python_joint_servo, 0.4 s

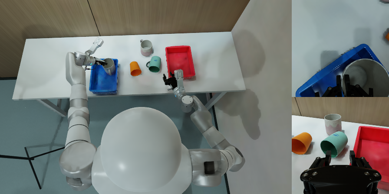R joints 9 39 -32 -101 44 17 -14, 543 -164 134, 89 31 -34, 32 -95 -1, 37. L joints -57 14 10 -31 22 40 -56, 676 257 101, 47 -34 -81, -53 -85 6, 7. Camera -7 -14 1184, 36 -1 -93, -2 -100 0
right.servo_j([0.160, 0.685, -0.560, -1.770, 0.768, 0.294, -0.244])
right.gripper.move(0.037)
left.servo_j([-1.000, 0.240, 0.182, -0.544, 0.380, 0.707, -0.969])
left.gripper.move(0.007)

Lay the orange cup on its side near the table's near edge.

right.gripper.move(0.038)
left.servo_j([-0.992, 0.244, 0.180, -0.562, 0.377, 0.713, -0.975])
left.gripper.move(0.024)
